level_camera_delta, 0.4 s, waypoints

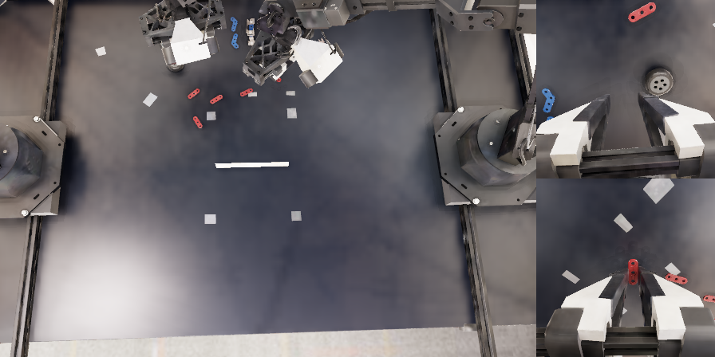R 20 741 415, -2 100 -4, -68 -4 -73, 8. L -153 727 465, 0 100 0, -96 0 -29, 26. Camera 785, 0 97 25, 100 0 0

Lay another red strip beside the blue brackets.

R533493625501549502493 L508513370499479501501
